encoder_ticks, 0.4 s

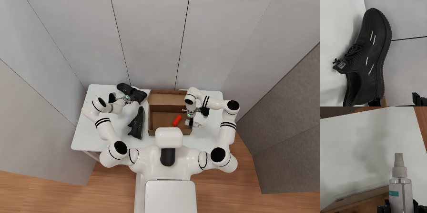R joints 79 79 38 85 -91 93 170, 308 -171 198, -5 -16 -99, -98 21 1, 42. L joints -65 -68 19 -73 -129 -25 90, 548 257 163, 74 -24 -63, 60 -17 78, 62. Camera -172 40 1329, 47 1 -88, 5 -100 2
2950,2947,2479,3010,1012,3108,3982,42,1305,1276,2259,1217,583,1759,3073,62

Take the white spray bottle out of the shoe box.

2876,2927,2469,2960,1007,3080,4079,0,1305,1276,2259,1217,583,1759,3073,62
